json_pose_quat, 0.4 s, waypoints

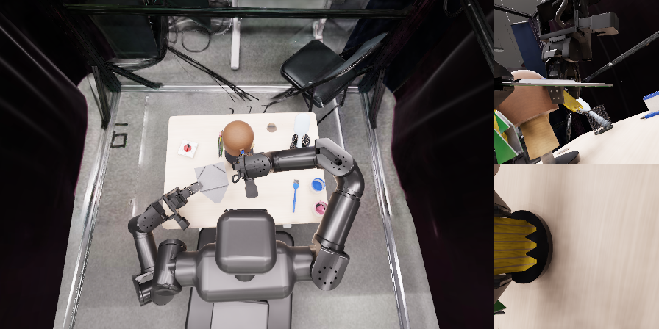R 426 -12 143, 39 6 -92, -18 98 -1, 56. L 333 186 155, 48 -86 16, 46 9 -88, 2. Camera 25 1 1270, 33 -2 -94, -4 -100 1
{"right": {"position": [0.426, -0.012, 0.143], "rotation": [0.202, -0.088, 0.975, 0.013], "gripper": 0.056}, "left": {"position": [0.333, 0.186, 0.155], "rotation": [0.356, -0.016, 0.647, -0.674], "gripper": 0.002}}

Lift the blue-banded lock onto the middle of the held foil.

{"right": {"position": [0.411, -0.012, 0.165], "rotation": [0.041, -0.088, 0.995, 0.000], "gripper": 0.053}, "left": {"position": [0.336, 0.170, 0.149], "rotation": [0.357, -0.016, 0.647, -0.674], "gripper": 0.000}}
